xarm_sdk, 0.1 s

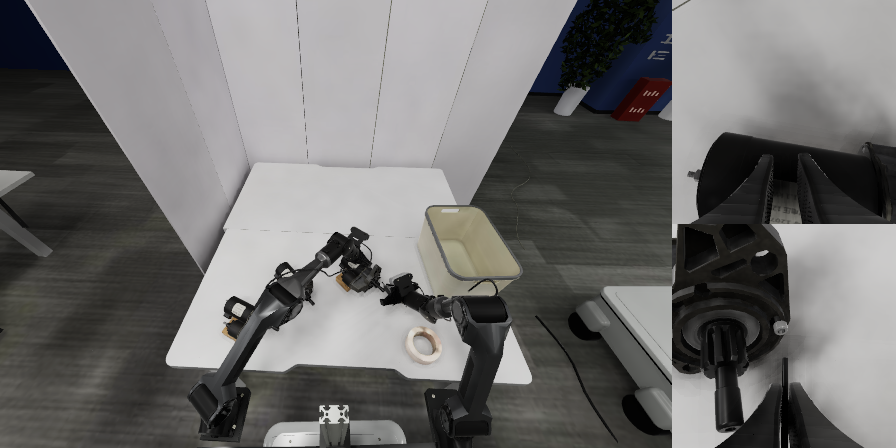R 411 -177 47, 65 47 -60, 52 -85 -11, 3. L 510 -55 95, 41 -29 -86, -58 -81 0, 13. Camera -99 9 913, 69 3 -72, 5 -100 2
right.set_servo_cartesian([411.1, -177.5, 47.1, -169.9, -52.5, 23.5])
right.set_gripper_position(29)
left.set_servo_cartesian([510.1, -55.3, 94.8, -179.7, -30.3, -35.8])
left.set_gripper_position(113)

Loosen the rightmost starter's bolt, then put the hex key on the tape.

right.set_servo_cartesian([413.0, -173.6, 52.4, -169.0, -54.0, 23.6])
right.set_gripper_position(0)
left.set_servo_cartesian([508.4, -52.6, 89.2, -180.0, -28.6, -35.5])
left.set_gripper_position(105)
